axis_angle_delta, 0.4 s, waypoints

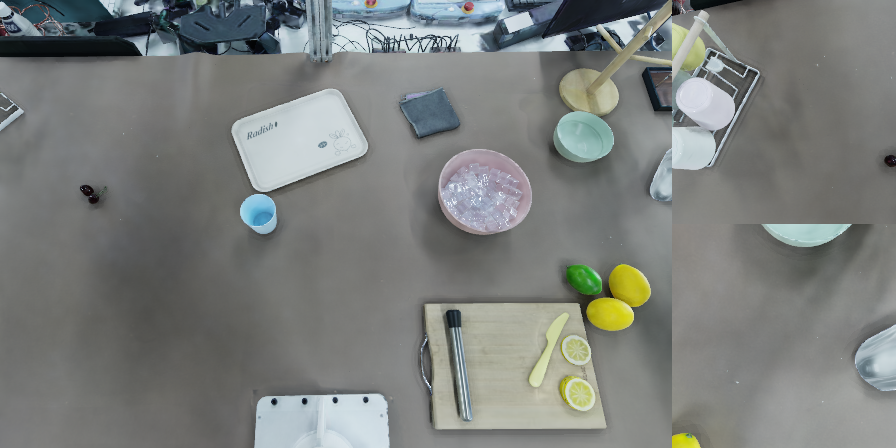R 461 -747 155, 3 -7 -100, 48 -87 7, 88. L 597 743 314, 16 3 -99, -20 -98 -6, 88. Camera 198 -31 823, 34 -1 -94, -2 -100 0

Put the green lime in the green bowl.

right position: -13.5 13.5 -6.1; rotation: 0.19 0.12 0.97 17.2
